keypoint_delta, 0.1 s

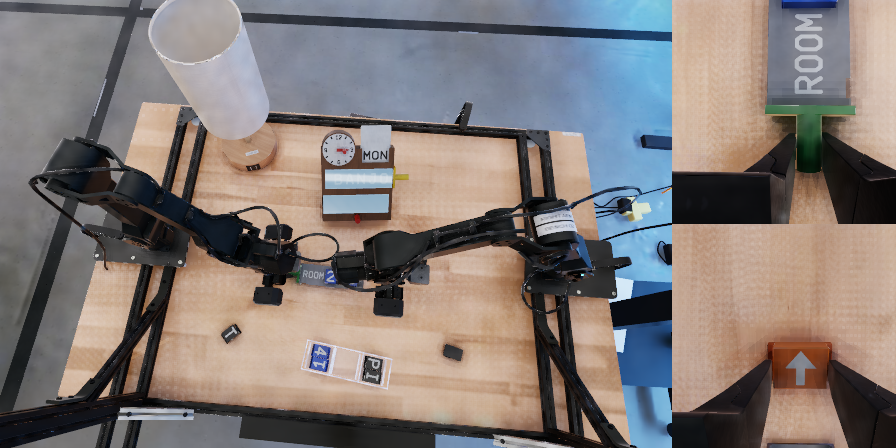R 128 884 175, 14 99 -1, -10 0 -99, 31. L -107 890 198, 41 91 -4, -11 1 -99, 14. Camera 905, 0 94 34, 100 0 0

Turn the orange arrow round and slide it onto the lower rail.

R500495500497500469503500531 L500500500501500514498500486
